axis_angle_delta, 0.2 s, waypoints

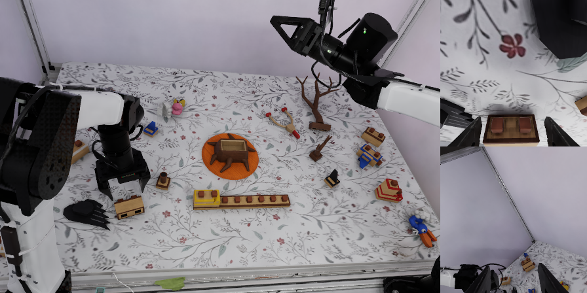R 479 -26 380, 51 85 14, 78 -38 -50, 53. L 270 293 29, -21 -9 -97, 30 -95 2, 68. Camera -122 206 699, 62 -18 -77, -10 -98 15

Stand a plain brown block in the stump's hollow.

right position: 0.0 -0.1 0.1; rotation: 0.55 0.61 0.57 0.3; gripper: 5.3
left position: -0.9 0.0 -1.2; rotation: 0.25 0.83 -0.50 2.3; gripper: 6.8
